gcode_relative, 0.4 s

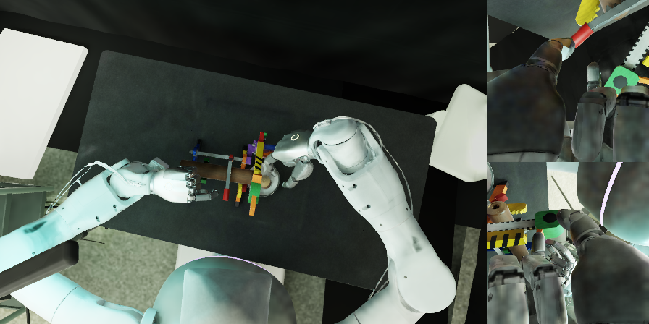R 395 -82 316, -63 3 -77, -57 -70 44, 28, tips -49 -78 198, -46 -112 198, -27 -79 96, -7 -82 91, 12 -87 82. L 329 100 211, 14 -70 -71, 22 -67 71, 28, tips -51 76 195, -50 113 194, -26 78 96, -7 82 92, 11 86 82. Camera 381 10 1287, 4 1 -100, 16 -99 0

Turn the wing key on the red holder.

T1 G91 G1 X1.9 Y-6.0 Z0.0 A-0.6 B-0.8 C-1.1 S30.0
T2 G91 G1 X0.0 Y0.0 Z0.0 A0.0 B0.0 C0.0 S31.3
